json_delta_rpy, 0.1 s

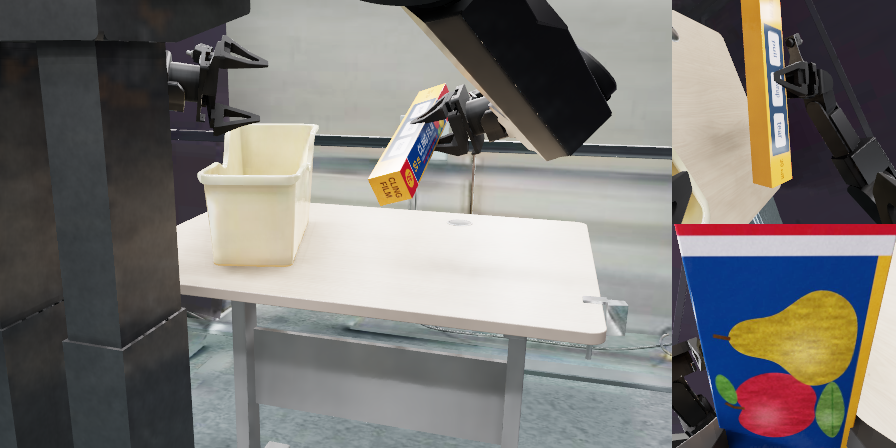R 640 -95 211, 11 94 -33, 30 -34 -89, 42. L 507 146 283, 48 -87 -13, -38 -34 86, 100. Camera -462 -315 342, 92 31 -25, 32 -95 0

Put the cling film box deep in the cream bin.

{"right": {"position": {"x": 3.5, "y": 5.7, "z": 6.6}, "rotation": {"roll": 2.7, "pitch": 1.7, "yaw": -2.3}, "grip": 0.00}, "left": {"position": {"x": 6.2, "y": -3.2, "z": 1.1}, "rotation": {"roll": -1.7, "pitch": 2.6, "yaw": -0.3}, "grip": 0.99}}
